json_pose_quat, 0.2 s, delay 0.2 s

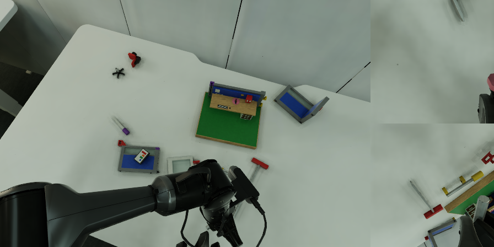R 148 -61 127, 74 6 -67, 36 81 46, 32. L 203 -67 118, -16 -20 -97, -66 -71 26, 10. Camera 164 -1 733, 38 13 -92, 31 -95 0
{"right": {"position": [0.148, -0.061, 0.127], "rotation": [0.375, 0.270, 0.874, 0.148], "gripper": 0.032}, "left": {"position": [0.203, -0.067, 0.118], "rotation": [0.126, 0.923, -0.361, -0.039], "gripper": 0.010}}

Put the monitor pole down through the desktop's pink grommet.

{"left": {"position": [0.198, -0.071, 0.122], "rotation": [0.135, 0.928, -0.344, -0.044], "gripper": 0.000}}
